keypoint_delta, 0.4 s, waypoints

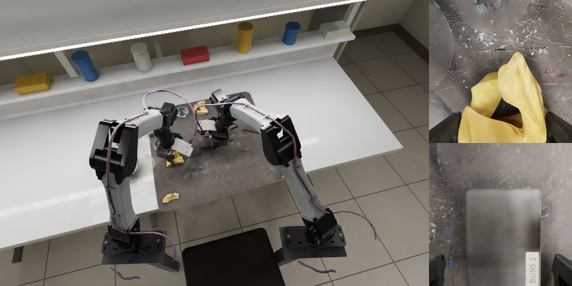R -21 880 559, -40 91 -8, -14 3 99, 76. L -182 871 479, 10 99 -6, -30 -3 -95, 57. Camera 908, -1 85 52, 100 1 0

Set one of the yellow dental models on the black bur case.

R612428441499501497498499506 L522448504529502523488498502
